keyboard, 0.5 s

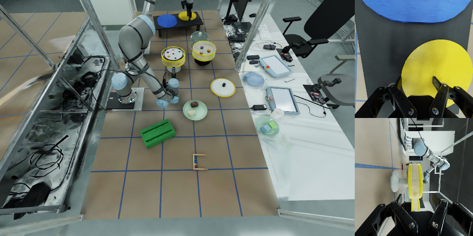R -38 866 956, -2 0 100, 0 -100 0, 88. L 127 884 1872, -2 100 8, -19 -8 98, 88. Camera 998, -1 87 49, 100 1 0

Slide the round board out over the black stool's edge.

L> a2 w8
